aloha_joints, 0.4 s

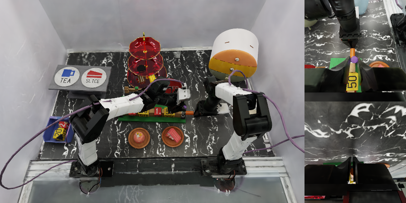R joints 8 97 56 -51 -6 100, 264 -217 19, -5 10 -99, -100 4 6, 5. L joints -49 107 70 5 36 23, 251 -136 127, -1 -91 -42, -100 4 -5, 17. Camera -189 3 940, 51 1 -86, -1 -100 -2
[-0.863, 1.860, 1.227, 0.094, 0.633, 0.393, 0.18, 0.147, 1.700, 0.971, -0.882, -0.109, 1.747, 0.06]

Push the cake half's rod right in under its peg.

[-0.863, 1.860, 1.227, 0.094, 0.633, 0.393, 0.01, 0.183, 1.655, 0.967, -0.886, -0.112, 1.782, 0.04]
